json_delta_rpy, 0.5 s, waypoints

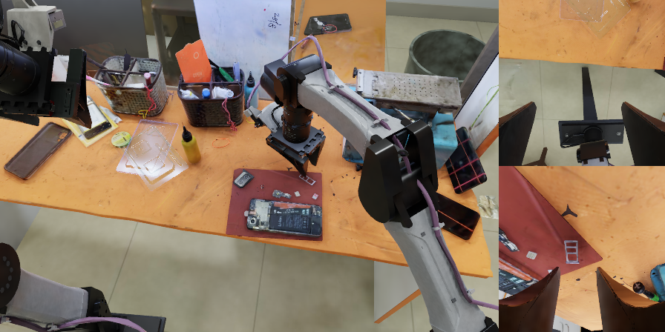R 380 -65 41, -1 -1 -100, 81 -59 0, 36. L 271 348 306, 47 -2 -88, -3 -100 1, 87. Camera -76 -2 712, 55 8 -83, 8 -100 -4

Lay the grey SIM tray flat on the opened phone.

{"right": {"position": {"x": -8.9, "y": 1.9, "z": -26.4}, "rotation": {"roll": -0.1, "pitch": 0.2, "yaw": -0.3}, "grip": 0.41}}
